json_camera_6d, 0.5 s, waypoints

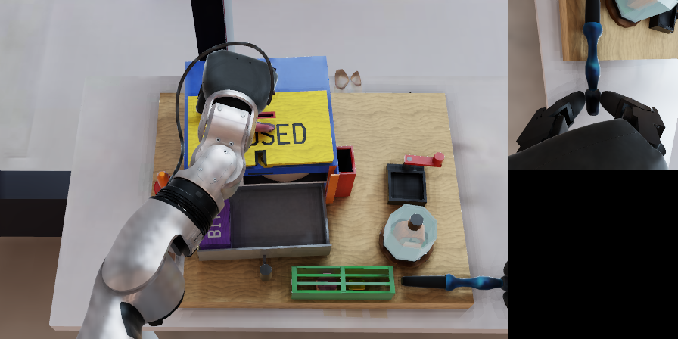R 335 147 867, -15 -5 99, 1 -100 -4, 18, tips -11 64 126, -11 90 123, -47 34 57. L -10 -70 868, 12 40 91, 40 -86 33, 21, tips 24 63 119, 27 90 124, 51 33 44. Camera 892, -1 -45 -89
{"right": {"position": [0.335, 0.147, 0.867], "rotation": [-0.988, -0.005, -0.155, 0.012, -0.999, -0.044], "gripper": 0.018, "thumb": [-0.011, 0.064, 0.126], "index": [-0.011, 0.090, 0.123], "middle": [-0.047, 0.034, 0.057]}, "left": {"position": [-0.010, -0.070, 0.868], "rotation": [-0.908, -0.322, 0.268, 0.400, -0.856, 0.327], "gripper": 0.021, "thumb": [0.024, 0.063, 0.119], "index": [0.027, 0.090, 0.124], "middle": [0.051, 0.033, 0.044]}}

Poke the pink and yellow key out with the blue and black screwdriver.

{"right": {"position": [0.335, 0.147, 0.867], "rotation": [-0.988, -0.005, -0.155, 0.012, -0.999, -0.044], "gripper": 0.000, "thumb": [-0.011, 0.064, 0.126], "index": [-0.011, 0.090, 0.123], "middle": [-0.047, 0.034, 0.057]}, "left": {"position": [-0.009, -0.065, 0.876], "rotation": [-0.908, -0.324, 0.264, 0.401, -0.854, 0.331], "gripper": 0.000, "thumb": [0.023, 0.065, 0.119], "index": [0.027, 0.088, 0.123], "middle": [0.051, 0.033, 0.044]}}
